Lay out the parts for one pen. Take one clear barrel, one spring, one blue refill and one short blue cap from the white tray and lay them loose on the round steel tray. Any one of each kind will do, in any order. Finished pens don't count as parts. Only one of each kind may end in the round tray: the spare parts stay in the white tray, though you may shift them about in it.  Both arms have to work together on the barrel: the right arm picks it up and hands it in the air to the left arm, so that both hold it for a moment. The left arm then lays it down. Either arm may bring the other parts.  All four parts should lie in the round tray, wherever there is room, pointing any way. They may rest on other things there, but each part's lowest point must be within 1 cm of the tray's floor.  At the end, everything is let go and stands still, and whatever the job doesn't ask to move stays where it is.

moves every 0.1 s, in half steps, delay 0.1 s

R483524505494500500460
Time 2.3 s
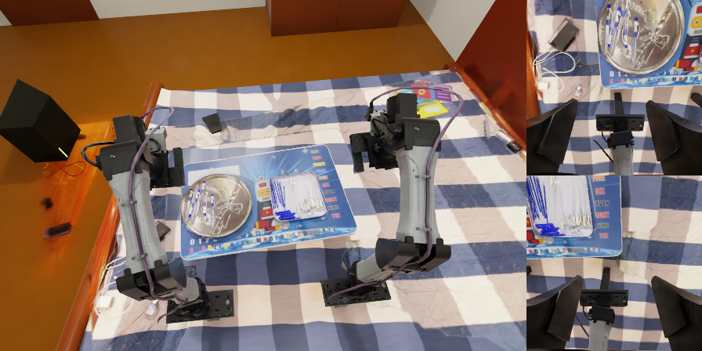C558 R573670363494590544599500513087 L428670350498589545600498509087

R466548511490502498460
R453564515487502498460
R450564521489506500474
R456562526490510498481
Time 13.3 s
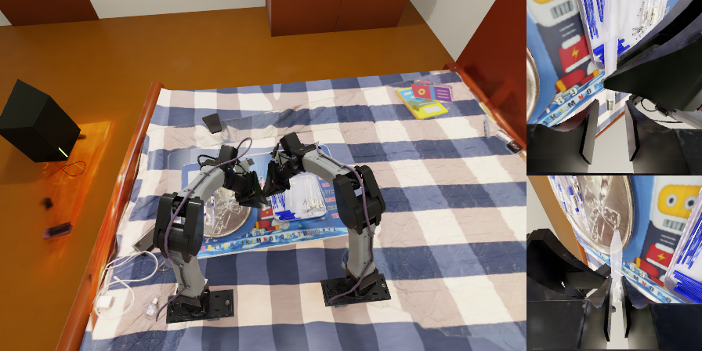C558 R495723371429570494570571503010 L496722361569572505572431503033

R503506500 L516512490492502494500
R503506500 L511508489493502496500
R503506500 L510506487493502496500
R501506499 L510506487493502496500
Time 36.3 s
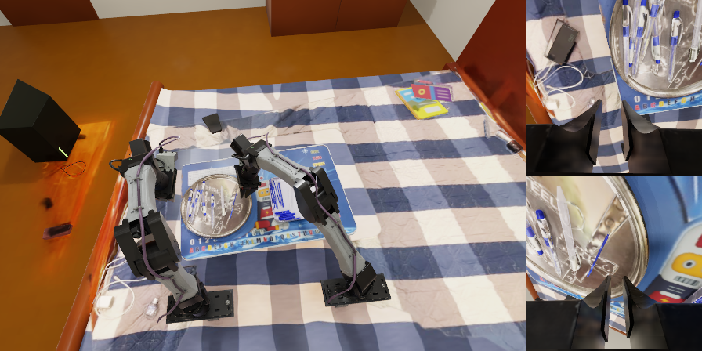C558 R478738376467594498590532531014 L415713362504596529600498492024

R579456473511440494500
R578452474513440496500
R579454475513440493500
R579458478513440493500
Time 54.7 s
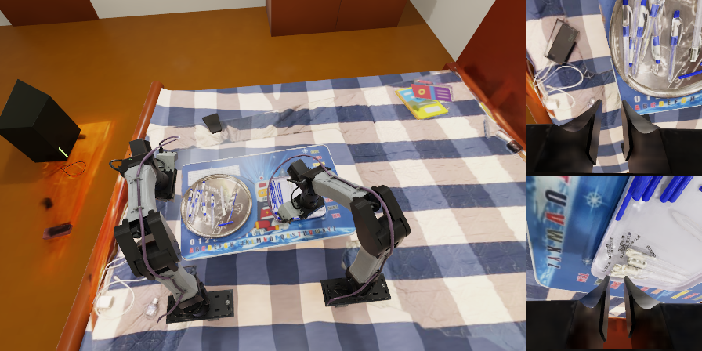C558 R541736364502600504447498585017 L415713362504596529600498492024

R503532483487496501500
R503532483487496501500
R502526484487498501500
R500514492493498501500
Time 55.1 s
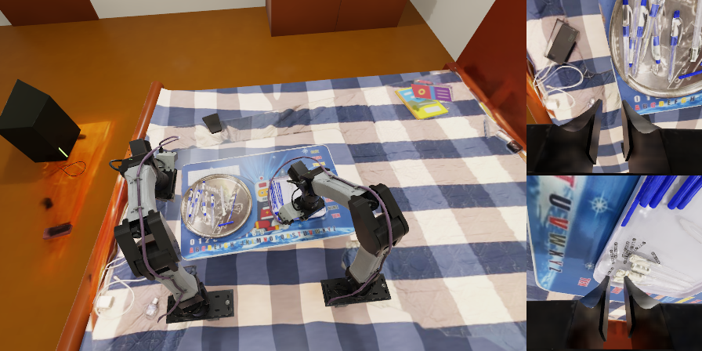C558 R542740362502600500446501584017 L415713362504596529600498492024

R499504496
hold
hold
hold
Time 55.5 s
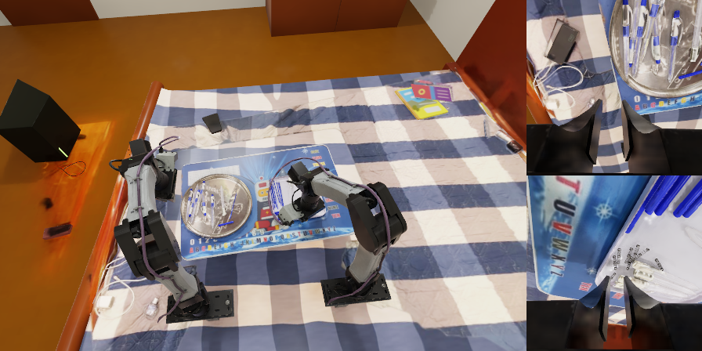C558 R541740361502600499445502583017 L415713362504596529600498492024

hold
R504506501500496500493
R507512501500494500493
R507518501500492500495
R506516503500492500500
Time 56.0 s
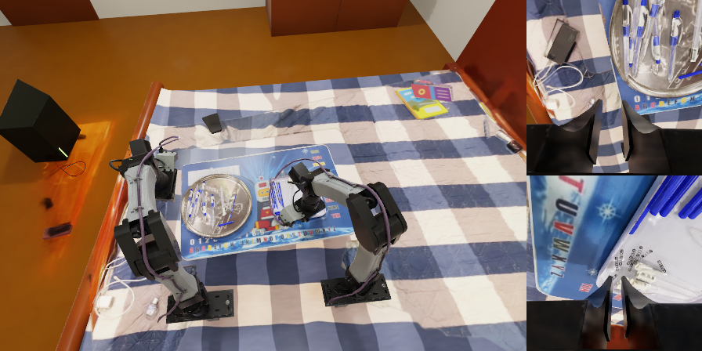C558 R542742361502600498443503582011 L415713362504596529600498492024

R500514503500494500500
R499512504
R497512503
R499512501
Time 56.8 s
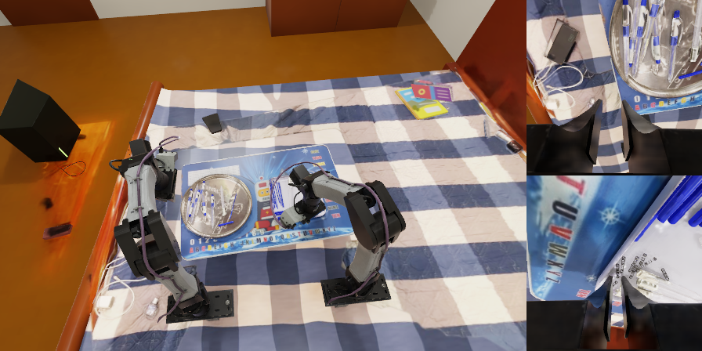C558 R543745361502600498441502581011 L415713362504596529600498492024

R497506500
R499504499
R499504499
R499504499
R499504499
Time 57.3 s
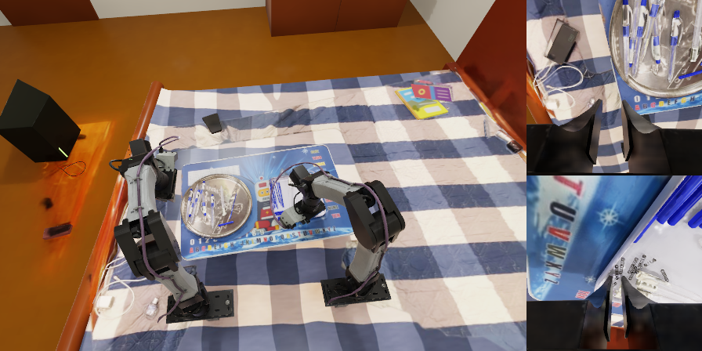C558 R542745362502600498441502581011 L415713362504596529600498492024

hold
hold
hold
R500500500500500500490
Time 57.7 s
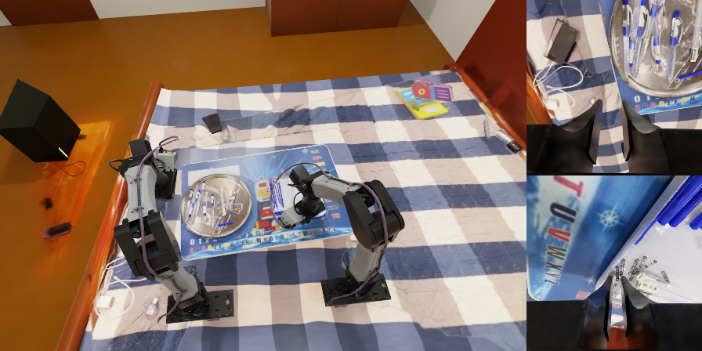C558 R543745361502600498441502581011 L415713362504596529600498492024

R500502500500500500490
hold
hold
hold
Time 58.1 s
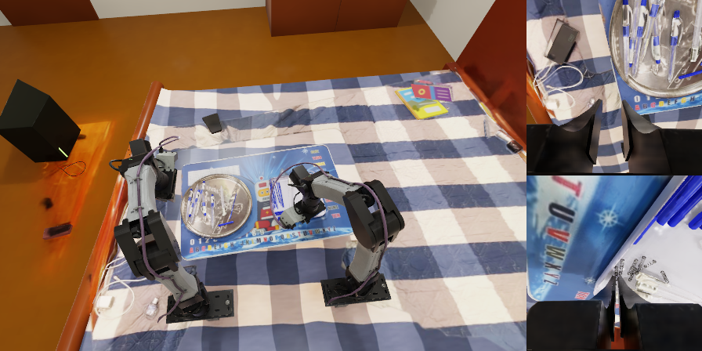C558 R542745362502600499441502581003 L415713362504596529600498492024

hold
R501474499
R501446499
R490424498
R479404501
R482416501
R489438494
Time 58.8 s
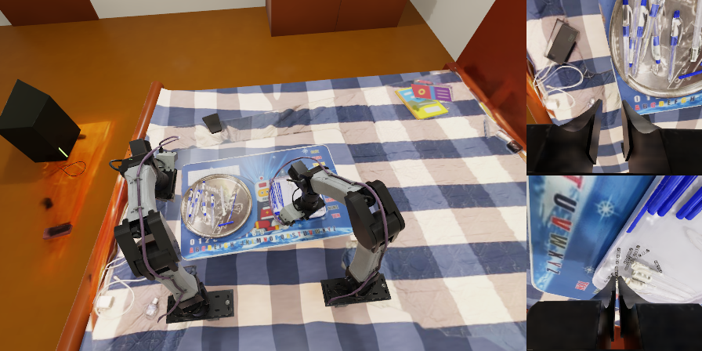C558 R540738363502600498440503580003 L415713362504596529600498492024

R500458489
R501466493
R499464499
R497466500506504503498
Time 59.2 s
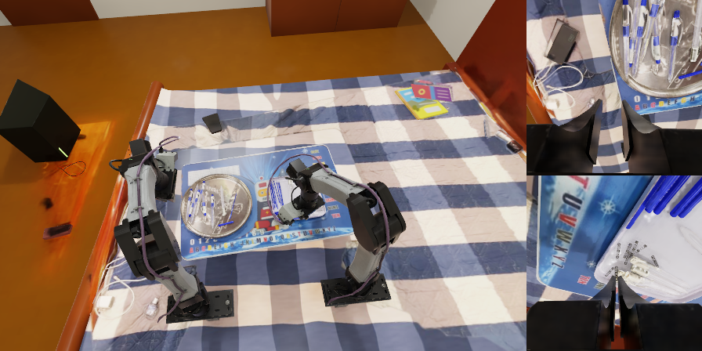C558 R541737361503600496441505580003 L415713362504596529600498492024

R497468503506502503498
R497478503
R499490501
hold
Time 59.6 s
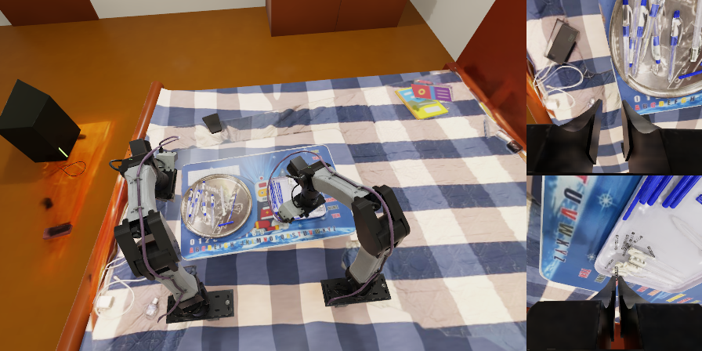C558 R540733362502600498441502581003 L415713362504596529600498492024

hold
hold
hold
R470500501501502501498
R439500501504502504498
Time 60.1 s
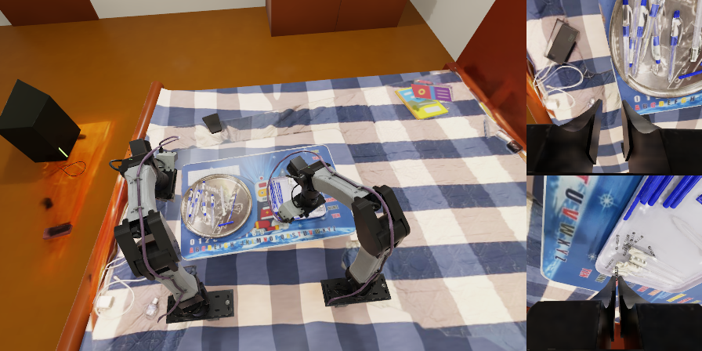C558 R540733361502600498442502581003 L415713362504596529600498492024

R419500501504504507498
R414508500503508506498
R415518502500512506498
R415522502499512504498
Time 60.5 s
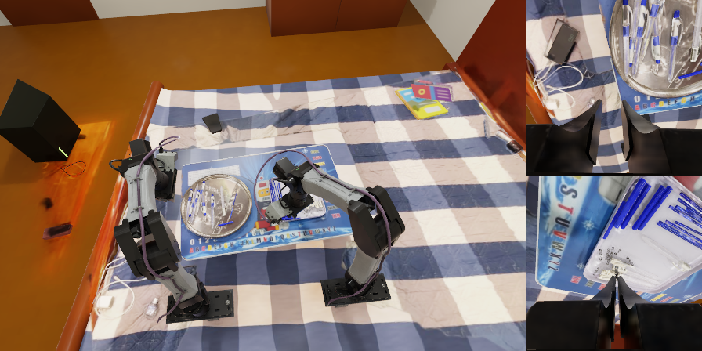C558 R526730361498600502441497581003 L415713362504596529600498492024

R411520503500512506498
R409518505501512507498
R411518506501512507498
R409520505501512507498
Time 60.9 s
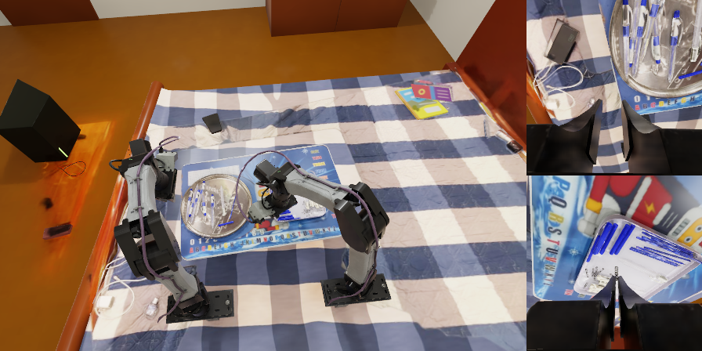C558 R512729361495600504443494582003 L415713362504596529600498492024

R408522506501512507498
R411522503503512506498
R409522505503510506498
R409524505501510504498
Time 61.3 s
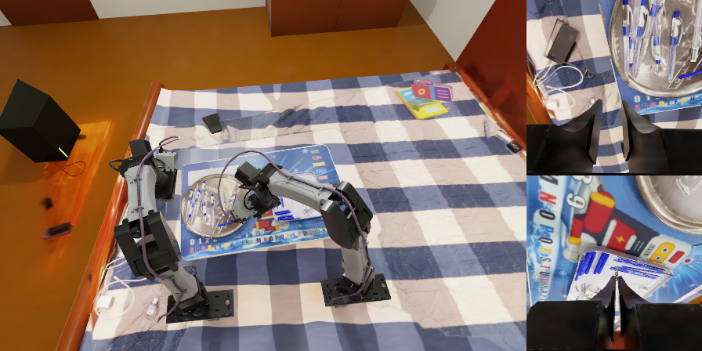C558 R497729360490599506446490584003 L415713362504596529600498492024

R414524506501510504498
R417532503501512501498
R424538502500512500498
R429542502501510499498
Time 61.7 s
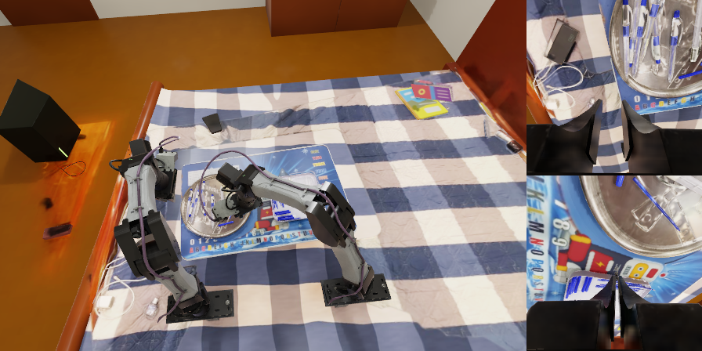C558 R481728361485599508449485585003 L415713362504596529600498492024

R453542504500508497498
R476554507501508496498
R490562510501506496498
R493568513503506494498
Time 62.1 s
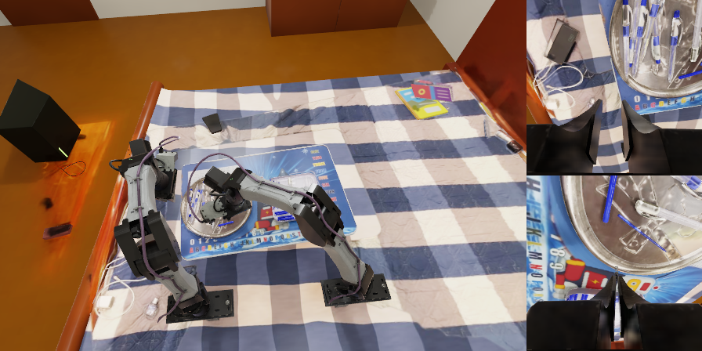C558 R475731359484598508452485586003 L415713362504596529600498492024

R491572511503504494498
R491572511504504496498
R493570510
R493564510
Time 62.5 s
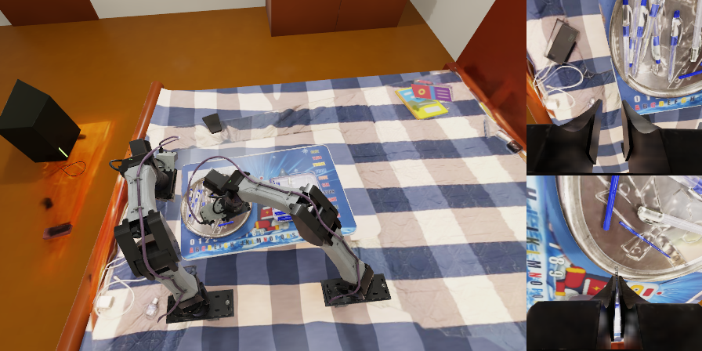C558 R474735359485599508453486587003 L415713362504596529600498492024

R493562513
R493564513
R496564513
R497558511
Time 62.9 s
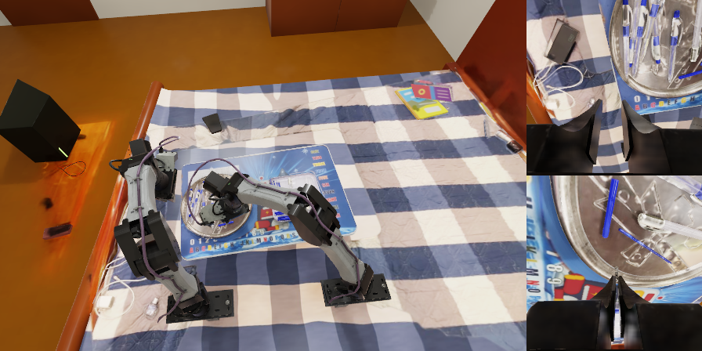C558 R473737359484598508453485587003 L415713362504596529600498492024

R498552510
R501548510
R501546510
R501546510
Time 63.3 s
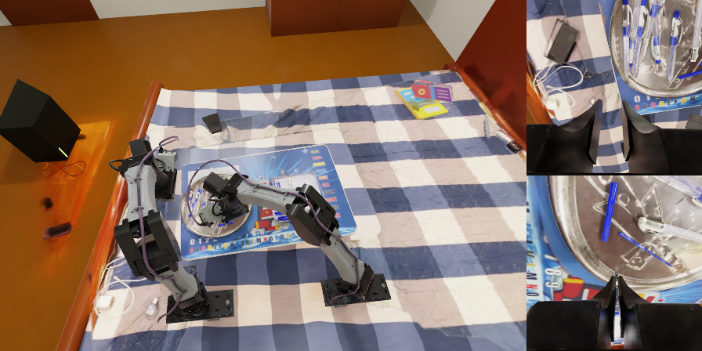C558 R473739360484598508453485587003 L415713362504596529600498492024

R503540509
R501526507
R497508506
R496496504
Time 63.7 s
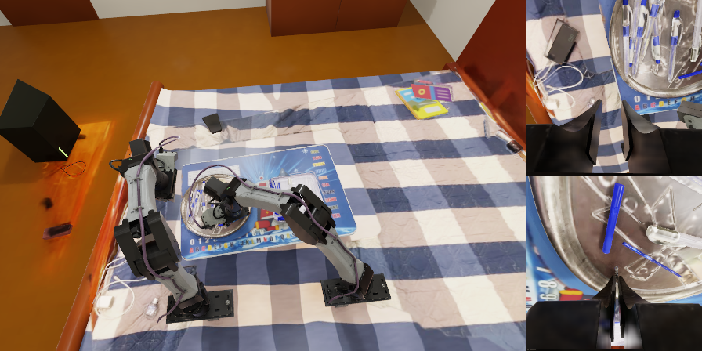C558 R473744360487599509453485587003 L415713362504596529600498492024

R499496501
hold
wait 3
R501498499499500501514
R501498499499500501514
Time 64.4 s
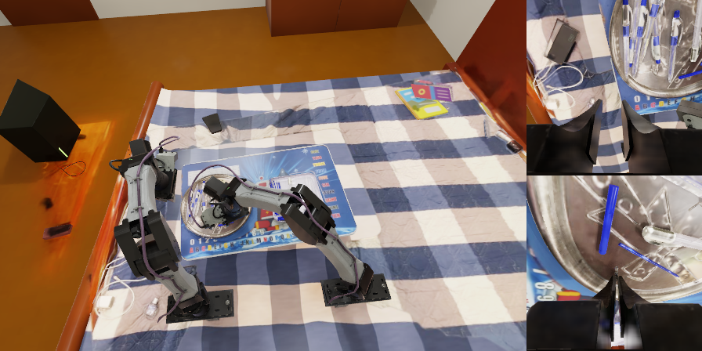C558 R473744361486599510453485587004 L415713362504596529600498492024

R501498499499500501512
hold
R499496501
R500496500
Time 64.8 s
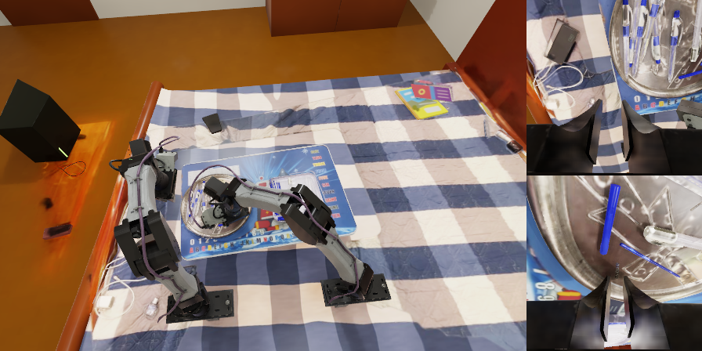C558 R473744361486599510453485587015 L415713362504596529600498492024

R503462500
R507430499
R526408492
R544388485
R548396481
R548422481
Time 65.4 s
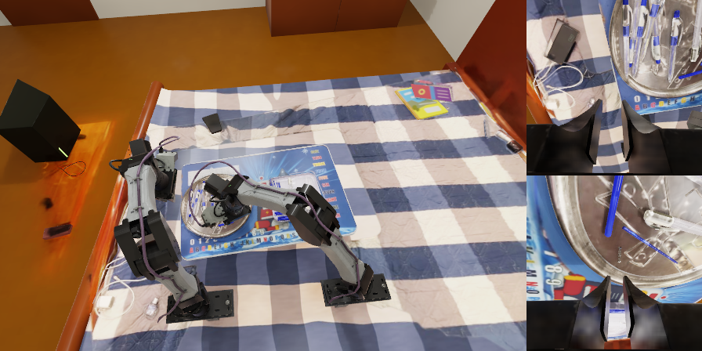C558 R477734359485598511453483587015 L415713362504596529600498492024

R544456485
R538476488
R534478492
R530468496
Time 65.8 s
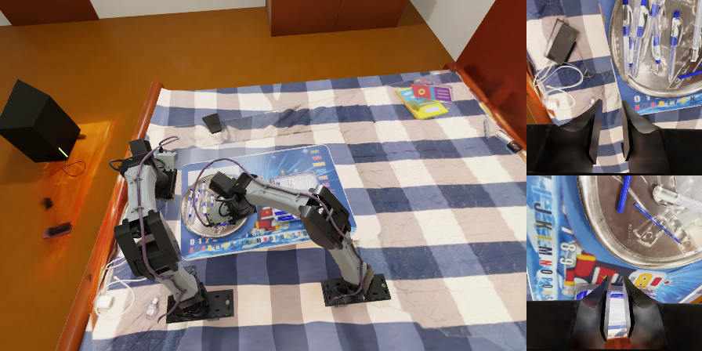C558 R481732356487599510453485587015 L415713362504596529600498492024

R527462496
R525460497
R523464497
R518470499
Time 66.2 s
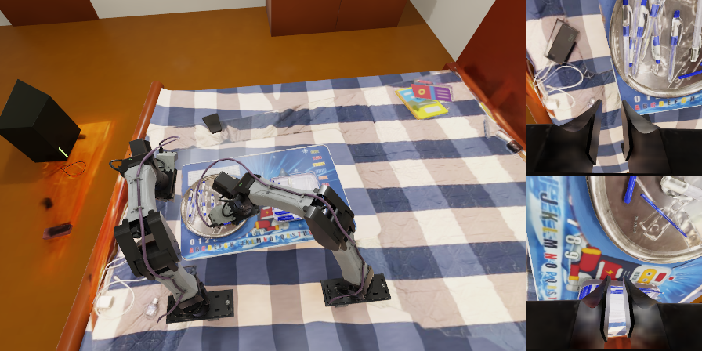C558 R484730356486598510454484587015 L415713362504596529600498492024

R516474499
R514476500
R513474502
R511474500
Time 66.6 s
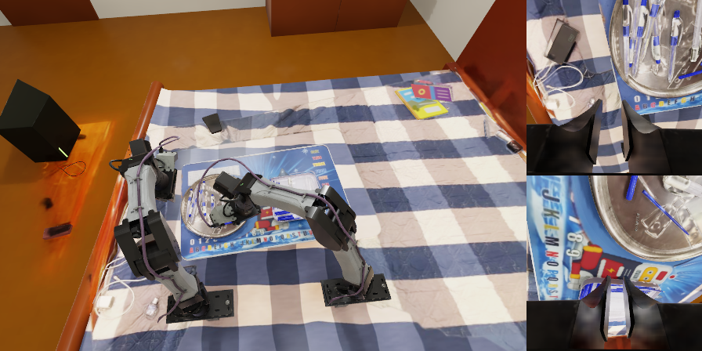C558 R484730355486599510454485587015 L415713362504596529600498492024

R511474500
R508476500
R506486500
R503496497
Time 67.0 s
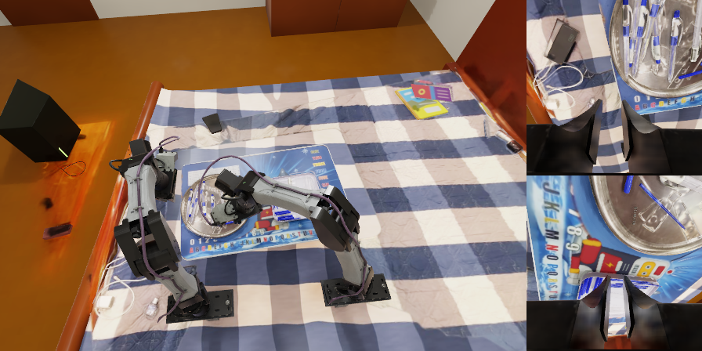C558 R485726356485598511454483587015 L415713362504596529600498492024

hold
hold
R496502499
R496502499
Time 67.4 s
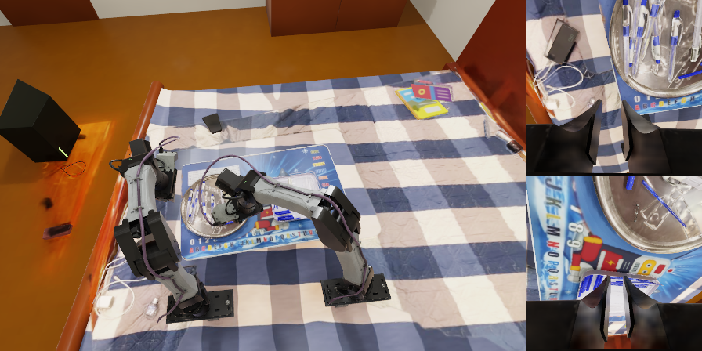C558 R486726356486598510453484587015 L415713362504596529600498492024

hold
hold
hold
hold
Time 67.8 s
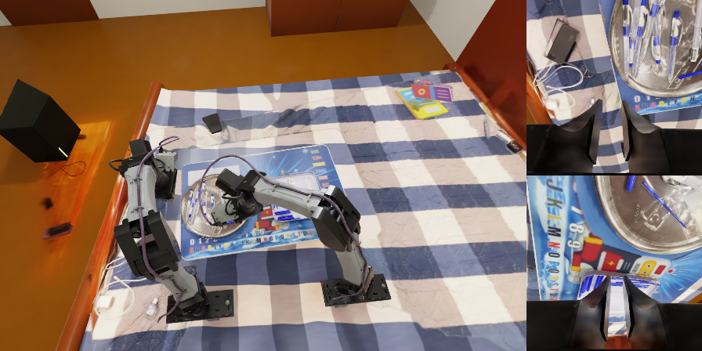C558 R486726355486598510453484587015 L415713362504596529600498492024

hold
hold
hold
hold
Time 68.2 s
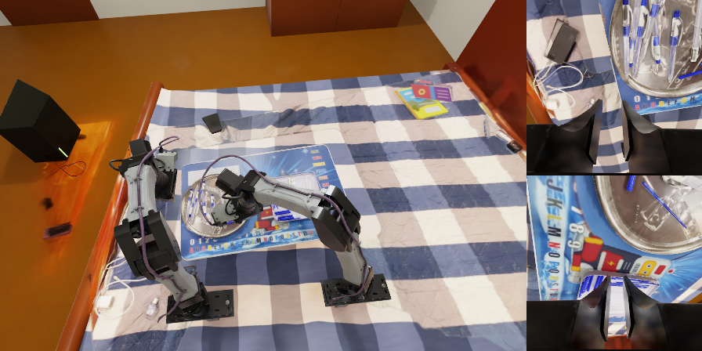C558 R486726355486598510453484587015 L415713362504596529600498492024

hold
hold
hold
hold
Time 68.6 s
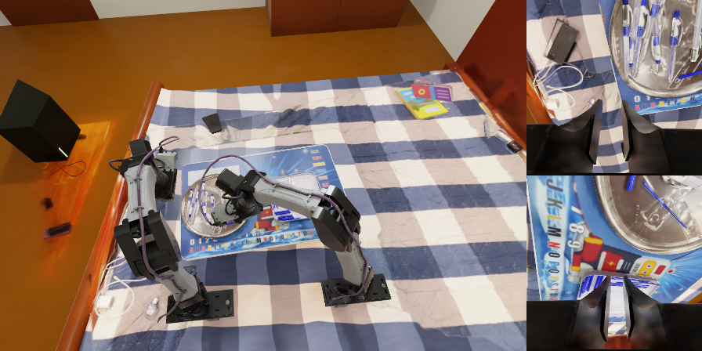C558 R486726355486598510453484587015 L415713362504596529600498492024

done
